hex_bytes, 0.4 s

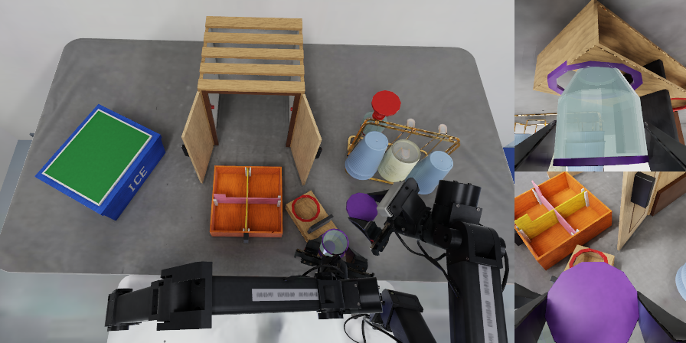R 230 667 206, -58 68 45, 64 5 77, 66. L 188 781 153, 22 67 70, -95 -2 32, 63. Camera 855, 1 92 40, 100 -1 0

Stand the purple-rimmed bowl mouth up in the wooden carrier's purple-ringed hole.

6367917E7A2F8BE60D8D88418038428008008008F6
